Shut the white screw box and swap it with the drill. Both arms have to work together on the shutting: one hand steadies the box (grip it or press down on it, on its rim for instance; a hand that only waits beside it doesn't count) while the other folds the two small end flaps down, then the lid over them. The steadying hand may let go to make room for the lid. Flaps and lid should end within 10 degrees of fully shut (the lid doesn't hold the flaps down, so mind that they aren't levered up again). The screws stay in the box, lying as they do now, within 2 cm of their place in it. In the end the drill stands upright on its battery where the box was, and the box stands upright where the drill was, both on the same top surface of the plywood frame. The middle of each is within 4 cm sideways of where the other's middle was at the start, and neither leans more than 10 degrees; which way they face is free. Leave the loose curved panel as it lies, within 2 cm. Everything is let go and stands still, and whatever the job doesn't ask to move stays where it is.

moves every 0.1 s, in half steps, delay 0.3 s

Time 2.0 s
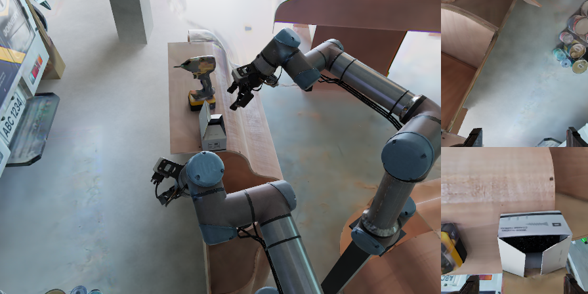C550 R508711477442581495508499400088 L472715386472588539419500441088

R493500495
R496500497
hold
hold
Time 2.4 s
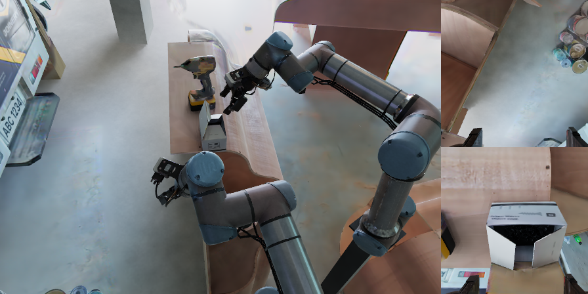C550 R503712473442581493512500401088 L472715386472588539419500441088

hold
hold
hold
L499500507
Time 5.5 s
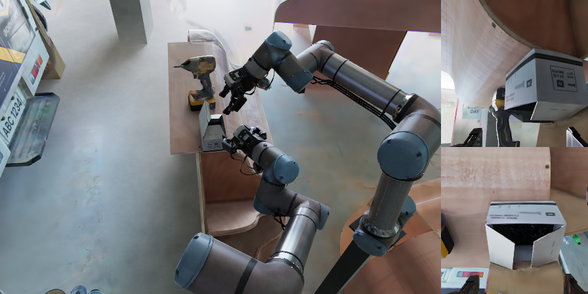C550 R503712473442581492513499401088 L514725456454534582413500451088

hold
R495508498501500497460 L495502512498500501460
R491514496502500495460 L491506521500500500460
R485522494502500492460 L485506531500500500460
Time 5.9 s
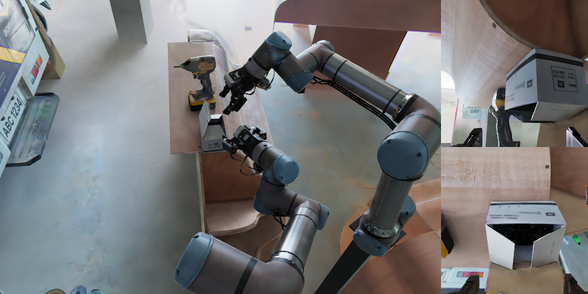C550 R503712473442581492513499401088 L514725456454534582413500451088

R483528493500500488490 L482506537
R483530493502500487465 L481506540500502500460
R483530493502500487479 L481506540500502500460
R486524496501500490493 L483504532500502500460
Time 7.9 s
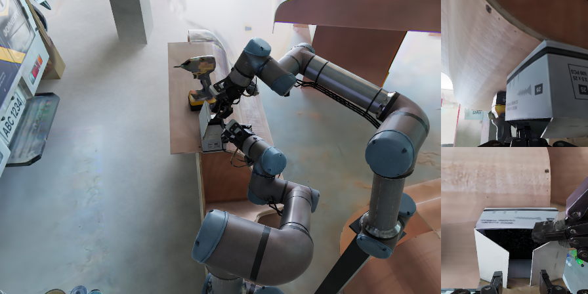C550 R497722470455589494513500401042 L508730468455534582412500452001

R495510498 L498506501
R495510498 L498506501
R495510498500500496500 L498506501
R495510498 L498506501
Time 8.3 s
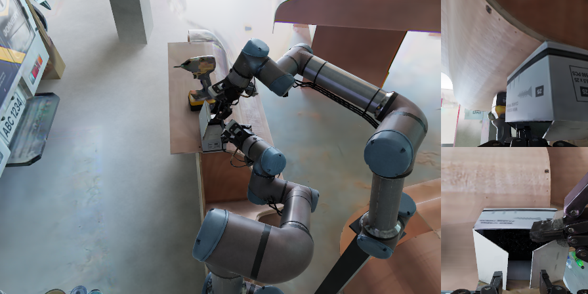C550 R496723470456590494513500401042 L508731468455534582412500452001

R495510498 L498506501
R495510498 L498506501
R495510498501500497500 L498506501
R495510498 L498506501
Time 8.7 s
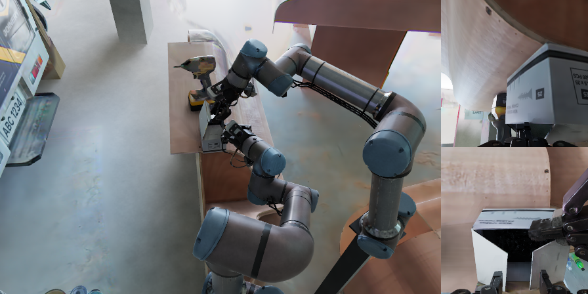C550 R496723470458590494513500401042 L508731468455534583412500452001

R495508498501500497500 L498506501
R496508500 L498506501
R496506500 L498504501
R498504501 L498504501
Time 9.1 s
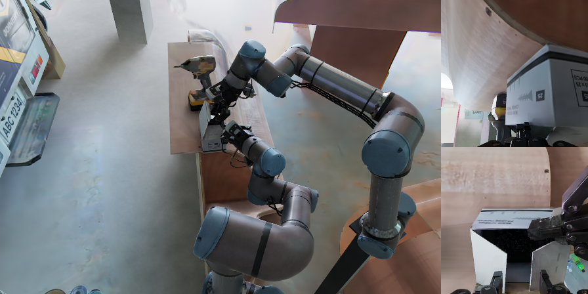C550 R495724470459591494513500401042 L508732468455534583412500452001

R498504501 L498504501
L498504501
L498504501
L498504501
L498504501
L498504501
L497504499
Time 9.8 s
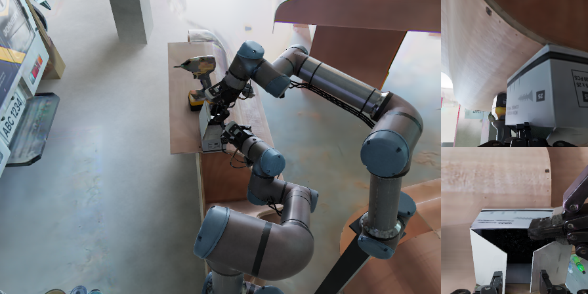C550 R495725470459591494513500401042 L508732469455534583412501452001

L497504499
L497504499
L498504501
R495510498 L498506501
R487520498 L498506501
R487520498 L498506501
R485530497 L497506499
R483534498 L499506498
R486528499 L499506498
R486530499 L499506498
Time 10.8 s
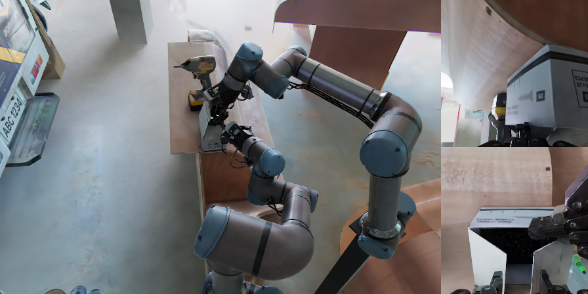C550 R494726470459591494513500401042 L508732469455534583412501452001

R487530498 L499506498
R490530499 L497506499
R492530498 L497506499
R495522498 L498506501
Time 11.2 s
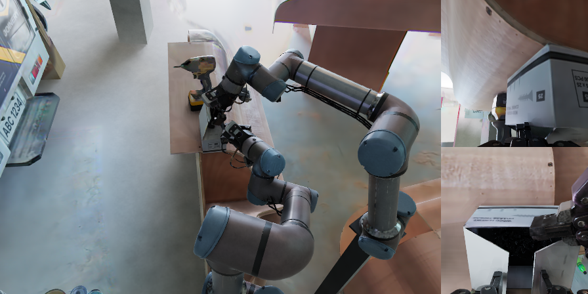C550 R492730469459591494513500401042 L508732469455534583412501452000

R497516499 L500506500
R504500500 L500506500
R510486501 L499506498
R515474503 L499506498
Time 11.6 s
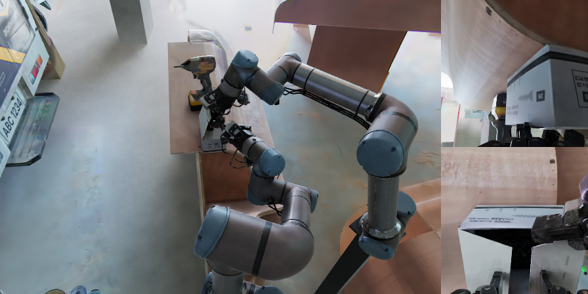C550 R491733469459591494513500401042 L507732469455533583412501452000

R517474502 L499506498
R517464507 L497500499
R520462507 L498492501
R521458509 L498486501
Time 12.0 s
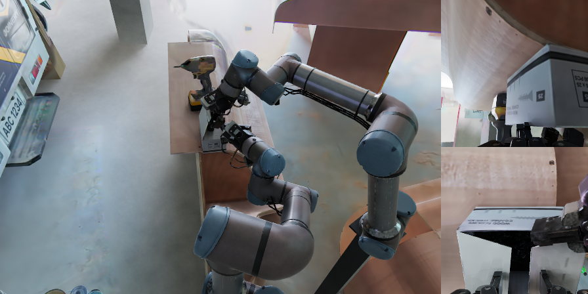C550 R491733469460591494513500401042 L507732469455533583412501452000

R519462510 L498482501
R519464515500498504500 L498482501493502499500
R519464522499498507500 L500482500489506497500
R519464526499498510500 L500486500484508495500
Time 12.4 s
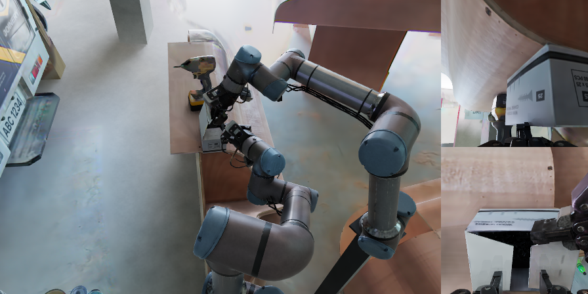C550 R493729470460591494513500401042 L508732469455534583412500452000

R519464531499498510500 L500488500479510495500
R516472525499500507500 L499490498481510494500
R517474527498500508508 L499490498481510494500
R516476530499500510508 L499490498481510494500
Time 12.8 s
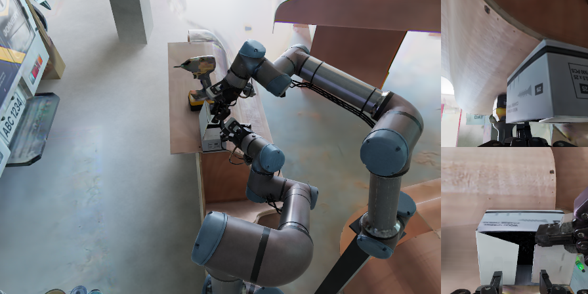C550 R496725472458590494514500401042 L508731469457538582411498454000

R516474534499498510508 L498490501481510494500
R518474538500498512508 L498490501481512494500
R515474535500498512500 L498490501481510494500
R516474537500498512500 L499492498481510494500
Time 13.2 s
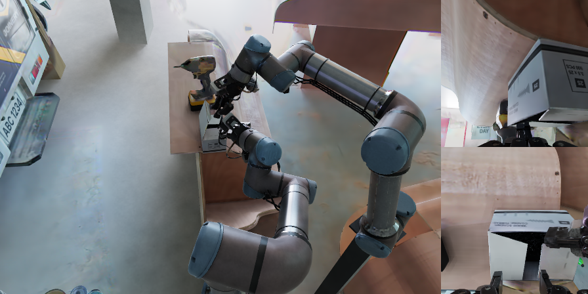C550 R497722476454589493514499401045 L508730469461546580409497458000

R516474537500498512500 L499492498481510494500
R517474539498498513500 L499494498479512495500
R518474538498498513500 L499494498479512495500
R516476534497498511500 L500494500481510494500
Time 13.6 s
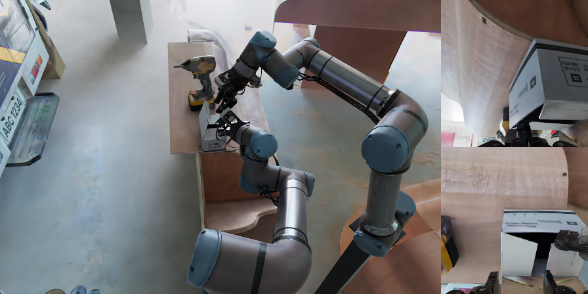C550 R499719479451587492515499401050 L507730469465552578408495462000

R516474534499500510509 L500494500481510494514
R517474536499500510509 L500494500481510494505
R516472537500500512509 L499494498479512495505
R517470539500498512509 L499496498479512495505
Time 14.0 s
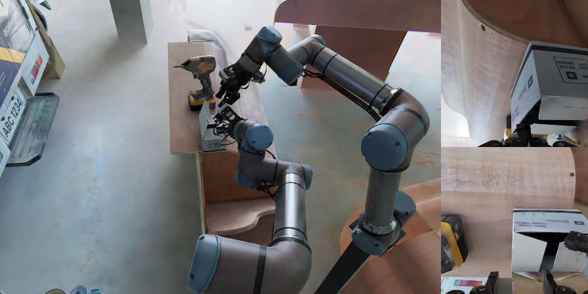C550 R501716484446584491516499401050 L508730469470560574406494467000

R515472535500498512500 L499498498481512494495
R516472537500498512500 L500498500481510494500
R516472537498498513500 L500498500481510494500
R517472539498498513500 L500498500479510495500
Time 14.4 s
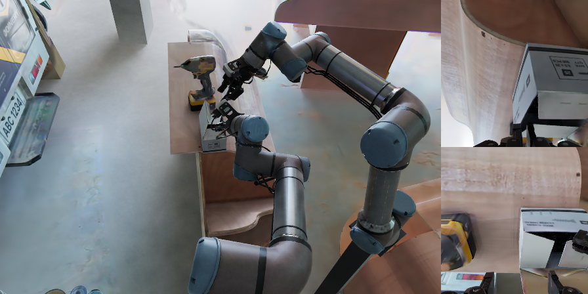C550 R503714489443582490516499401059 L508729469475567570404493472007

R517472539498498513500 L500500500478512494500
R517474536500498512500 L497500499479510495514
R515474535499498510509 L497500499479512495508
R513474536499500510509 L499500498479512495508
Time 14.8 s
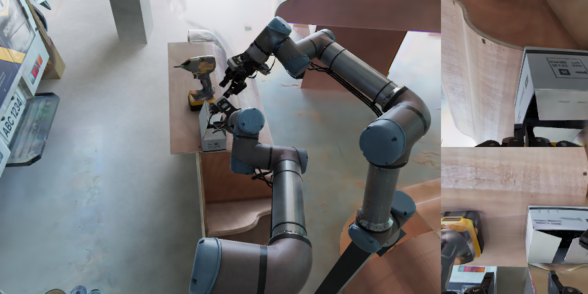C550 R504711493439579489517499401059 L508730469480573565403493477006

R512472539499500510509 L499500498479512495508
R511474542499500510509 L500500500478512494500
R509476538499498510500 L500498500481510494500
R508476539499498510505 L500498500486508496500
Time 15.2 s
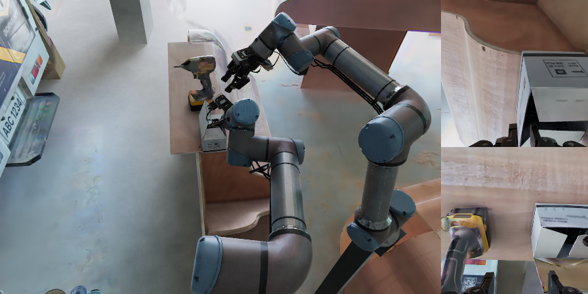C550 R506708497436576488518499402059 L508730468484578560402493482016

R503476539499498510505 L500498500492504498500
R501474540499498510505
R500474541499500510505
R500476538498500508500
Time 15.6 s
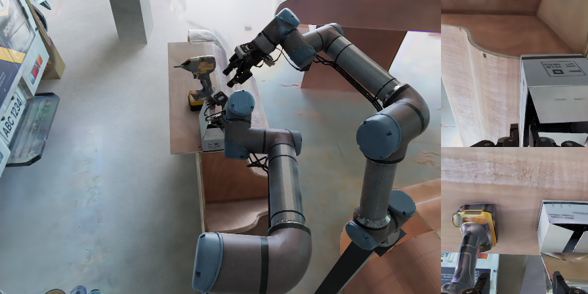C550 R507705502433573487518500402068 L508730468488584553401494487014

R496476539499500507505 L498496501
R493476538498500505505
R491474539498498505505
R490474540498498505505
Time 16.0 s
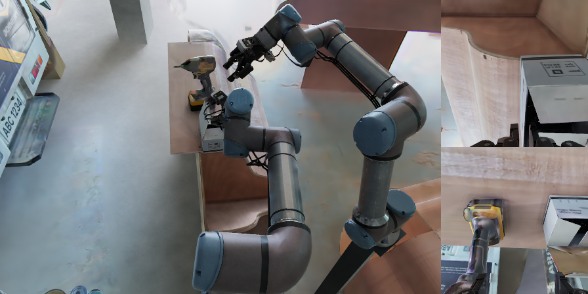C550 R507702507430570486519500402073 L508730468489585552401495488014

R491476537
R488476536498500505505
R487478534500500504505
R486478533500500504505
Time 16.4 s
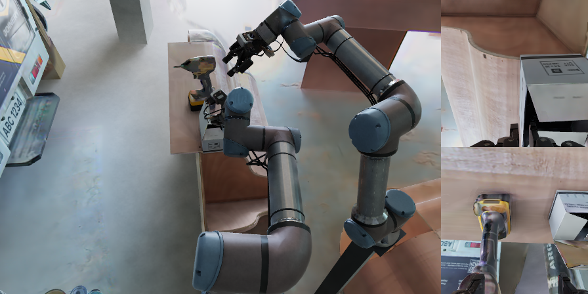C550 R506699511429569486519500402078 L508730468489585552401495488014

R485480531500500504505
R486482528
R488484527
R489486522
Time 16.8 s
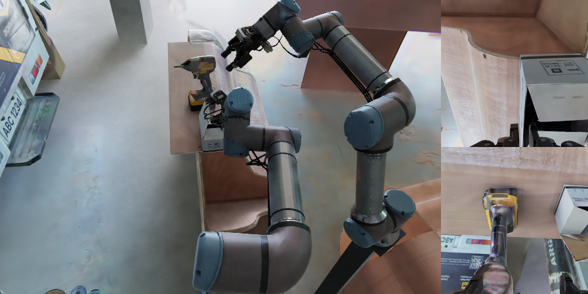C550 R505696515427567485519500402081 L508730468489585552401495488014

R491488521499500503505
R492488518499500503505
R492490518499500503505
R493490517499500503505
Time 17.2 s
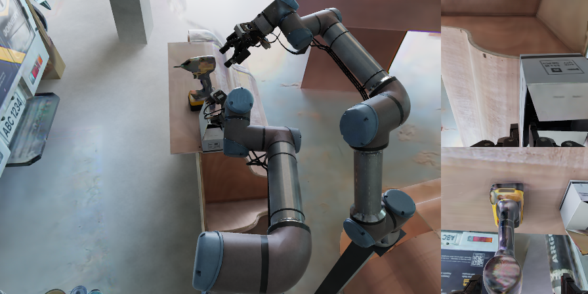C550 R503694518427566485519500402083 L508730469489584552401495488014

R492492515
R494492515
R495492512
R495494512
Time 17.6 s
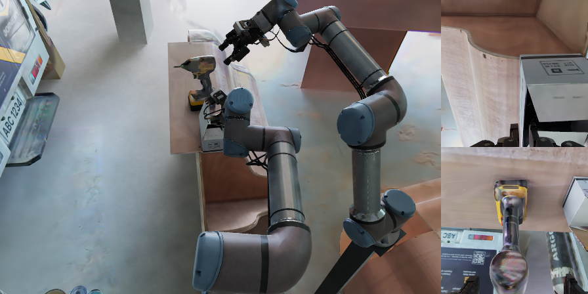C550 R502693520426565485519500402088 L508730468489585552401495488014

R497494511
R496494509
R496496509
R498496508
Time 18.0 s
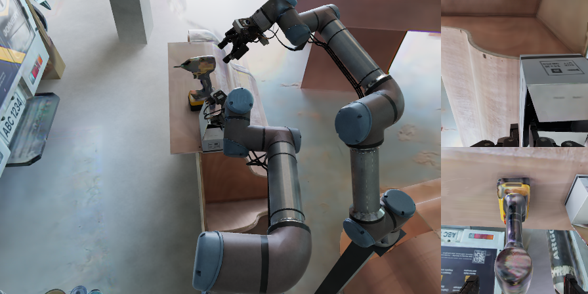C550 R501692522425565485519500402088 L508730468489585552401495488014

R498496508
R498496508
R498496508
R498496508
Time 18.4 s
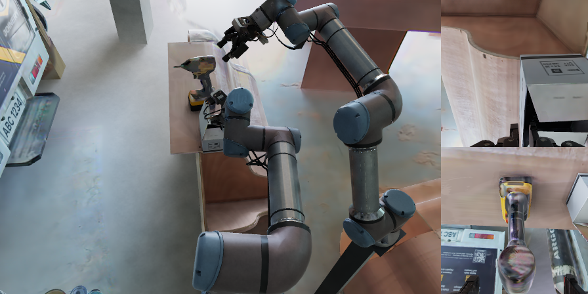C550 R500691522425565485519500402088 L508730468489585552401495488014

R498496508
R498496508499500503500
R498496508
R498496508
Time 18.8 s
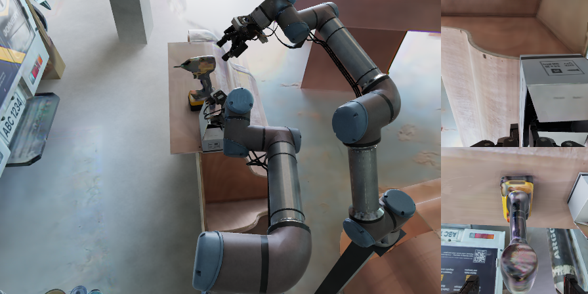C550 R500690523425565485519500402088 L508730468489585552401495488014

R498498505
R498498505
hold
hold
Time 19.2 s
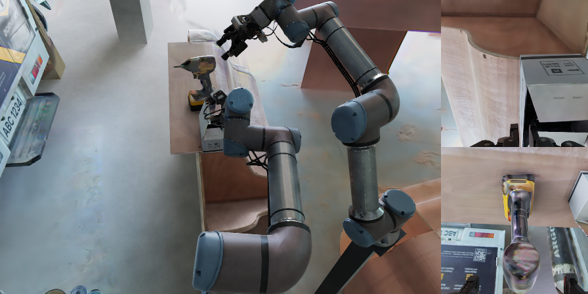C550 R500690524425564485519500402088 L508730468489585552401495488014

hold
hold
hold
hold
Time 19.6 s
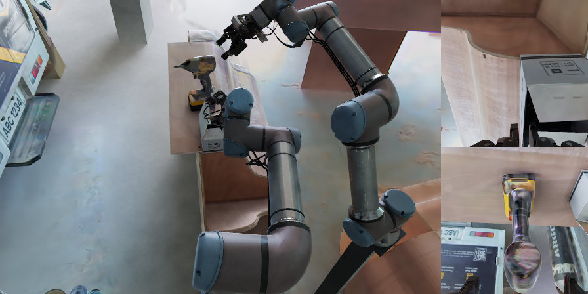C550 R500690524425564485519500402088 L508730468489585552401495488014

hold
R497498495500498500500 L497506504
R495496491500496500500 L496512509
R485502490 L495516512
R475510488 L493520513
R468516488 L495522512
R472516490 L496520509
R470518491 L496518509
R467520490 L498518508
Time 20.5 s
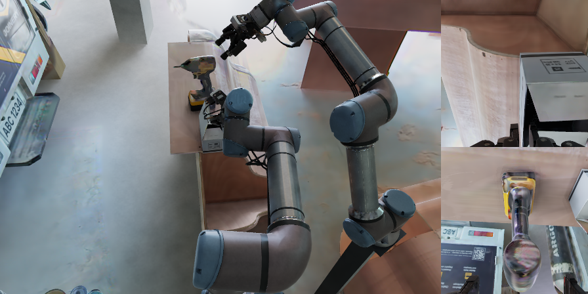C550 R499690524425564484521500402088 L507730469489584553401495488014

R463524491 L498520508
R470520491 L498518508
R468522492 L498518508
R467522490 L498518508
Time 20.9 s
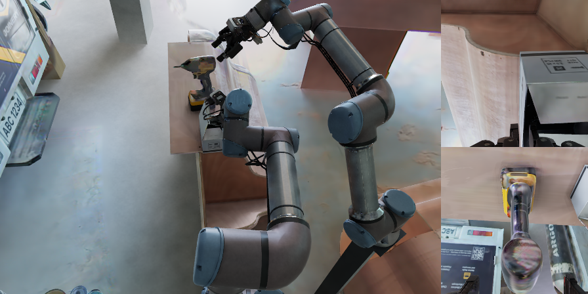C550 R495691523425564484521500402088 L507732471489584553401495488014

R463524491 L498520508
R471520493 L498516508
R468520492 L497516506497500499494
R468520492 L497516506497500499494
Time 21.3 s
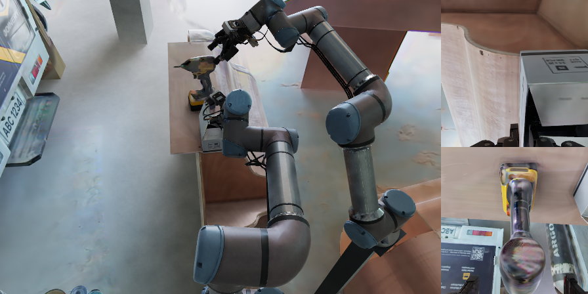C550 R491694522425564484521500402088 L507734472489584553401495488014

R463522491 L497518506497500499494
R470518491 L497514506
R470518491 L498512508
R471518493 L498512508
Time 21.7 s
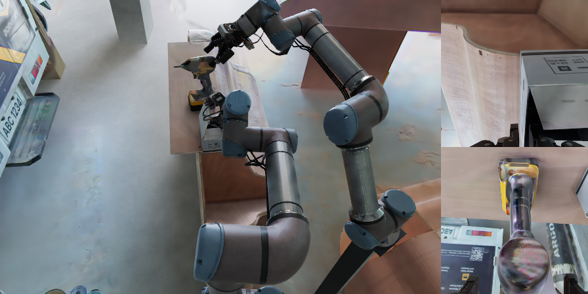C550 R488696521425564484521500402088 L507735472489585552401495488014

R471518493 L498512508
R471516493 L498512508
R473516492 L498510505
R476514493 L500508504
